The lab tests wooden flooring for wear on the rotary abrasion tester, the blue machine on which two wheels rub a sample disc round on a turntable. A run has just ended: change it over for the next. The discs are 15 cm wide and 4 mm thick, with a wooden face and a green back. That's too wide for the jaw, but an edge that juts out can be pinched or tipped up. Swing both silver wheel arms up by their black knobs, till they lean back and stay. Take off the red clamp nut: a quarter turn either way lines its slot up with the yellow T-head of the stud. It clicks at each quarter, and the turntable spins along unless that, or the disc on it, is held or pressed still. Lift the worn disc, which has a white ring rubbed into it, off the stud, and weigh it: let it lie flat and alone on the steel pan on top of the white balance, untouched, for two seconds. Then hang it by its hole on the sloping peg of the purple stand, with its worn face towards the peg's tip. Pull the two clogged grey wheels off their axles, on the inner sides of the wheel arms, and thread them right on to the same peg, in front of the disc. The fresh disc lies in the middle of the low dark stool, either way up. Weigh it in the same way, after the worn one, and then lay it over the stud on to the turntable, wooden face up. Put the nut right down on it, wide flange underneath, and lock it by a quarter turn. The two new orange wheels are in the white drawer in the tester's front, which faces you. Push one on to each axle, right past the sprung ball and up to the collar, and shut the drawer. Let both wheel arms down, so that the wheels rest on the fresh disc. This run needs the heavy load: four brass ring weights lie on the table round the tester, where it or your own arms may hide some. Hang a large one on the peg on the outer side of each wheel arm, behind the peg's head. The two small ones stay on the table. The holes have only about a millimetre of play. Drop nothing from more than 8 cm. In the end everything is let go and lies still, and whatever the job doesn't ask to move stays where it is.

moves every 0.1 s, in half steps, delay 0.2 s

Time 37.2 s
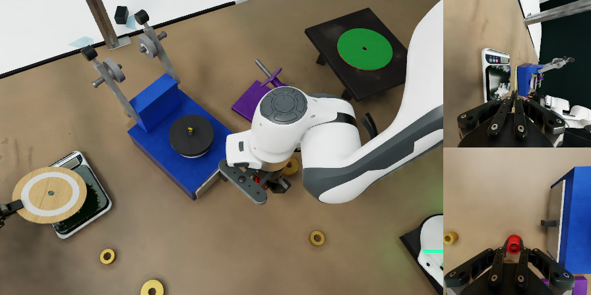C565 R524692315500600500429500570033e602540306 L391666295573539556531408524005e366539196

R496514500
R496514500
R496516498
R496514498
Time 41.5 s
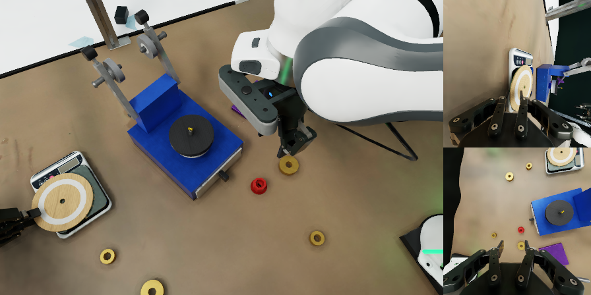C565 R523634315495598483447512584056e621529265 L388689294568554551543416532028e358548206

L484506493
L484500491
L488500489
L490500492
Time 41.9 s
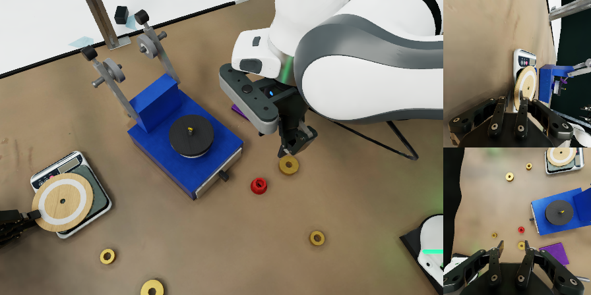C565 R524634315496598483447512584056e622529265 L387691294567555550544416533028e358549207

L488500491
L488500489
L492500494
hold
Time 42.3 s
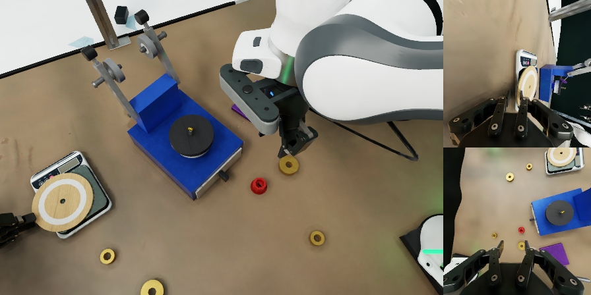C565 R524634314495598483447512584056e622529264 L384691292567555550544416533028e357549206

hold
hold
hold
R492490510490512502474
R485480519480526503474
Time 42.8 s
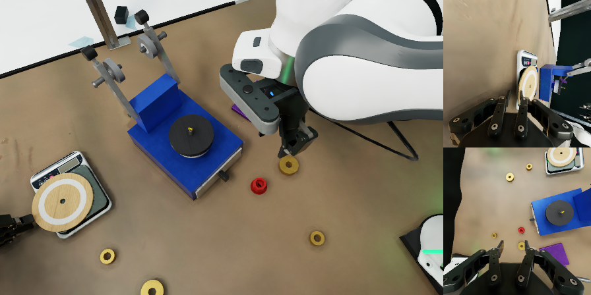C565 R524634314495598483447512584056e622529265 L383691291567555550544416533028e357549205

R481472529474528505477
R481474527474528505487
R481476521476528503500
R483476521478528503500
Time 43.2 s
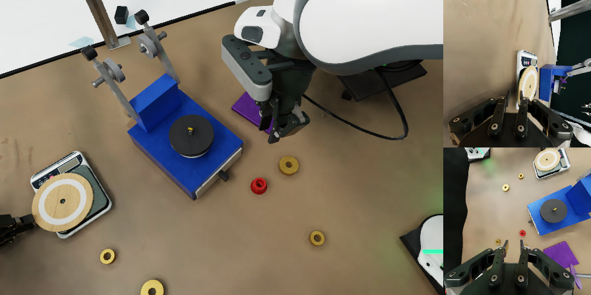C565 R521630319488595471462523590032e621528271 L384691291567555550544416533028e357549205

R481474525478528503500
R481474525476528503500
R481474523476528503500
R481476525476528503500
